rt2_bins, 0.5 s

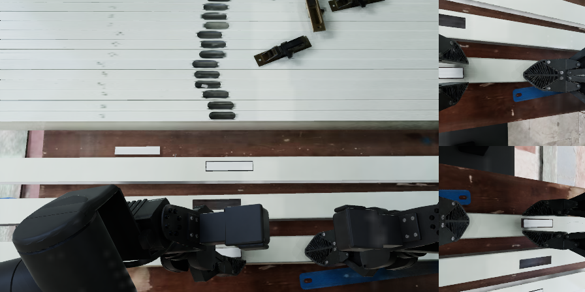R 267 -103 37, 0 52 -86, 100 2 1, 0. L 263 18 38, 1 -47 -88, -100 0 -1, 27. Camera 157 43 781, 35 0 -94, -1 -100 0

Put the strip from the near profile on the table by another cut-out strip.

0 128 128 128 128 128 128 255 127 128 127 127 128 127 255
